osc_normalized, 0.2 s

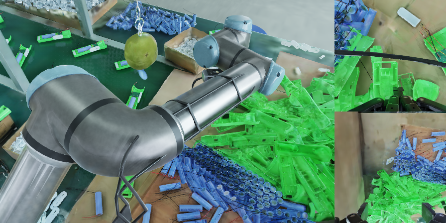R 369 -288 417, 48 -2 -88, -2 100 -3, 87. L 744 58 87, -22 -13 -97, 83 50 -25, 2. Camera 160 -10 773, 57 28 -77, 45 -89 0

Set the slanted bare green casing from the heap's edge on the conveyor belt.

[0.000, 0.000, 0.000, 0.000, 0.000, 0.000, -0.99, 0.000, 0.000, 0.000, 0.000, 0.000, 0.000, 1.00]
